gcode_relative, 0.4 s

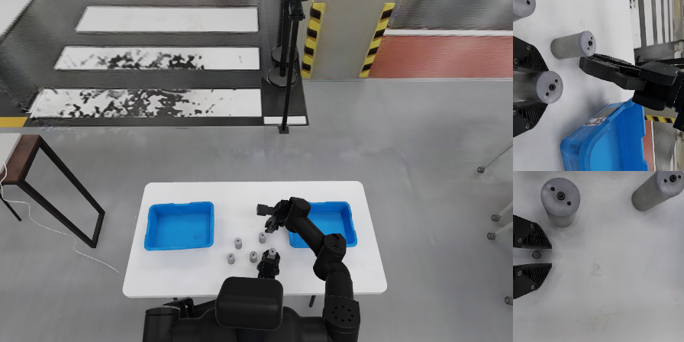R 545 -87 18, 1 34 -94, 100 0 1, 18. L 407 -102 40, 85 -24 -46, -26 -96 0, 35. Camera -91 -1 1458, 56 -2 -83, -1 -100 1

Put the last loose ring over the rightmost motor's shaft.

T1 G91 G1 X-0.4 Y0.2 Z-0.5 A0.1 B0.4 C0.3 S5.3
T2 G91 G1 X0.0 Y0.0 Z0.0 A0.0 B0.0 C0.0 S27.1
